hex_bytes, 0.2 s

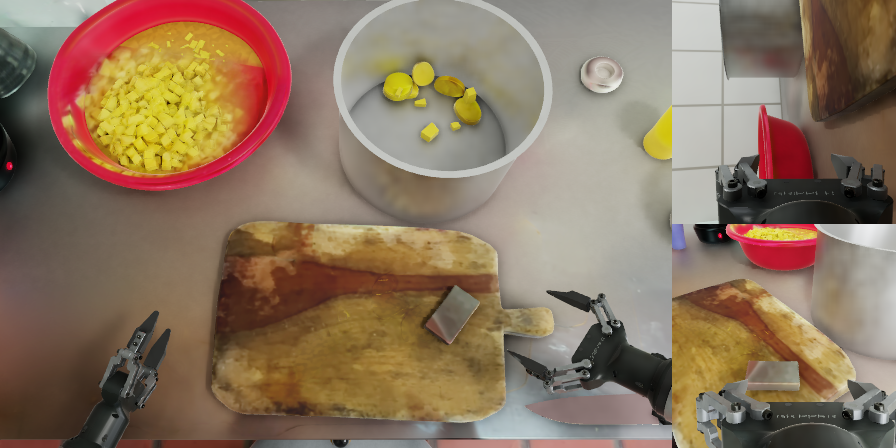R 256 748 132, -65 57 51, 62 1 79, 101. L -253 774 130, 35 17 92, -6 99 -16, 75. Camera 873, -1 94 34, 100 1 0

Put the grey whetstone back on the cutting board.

done
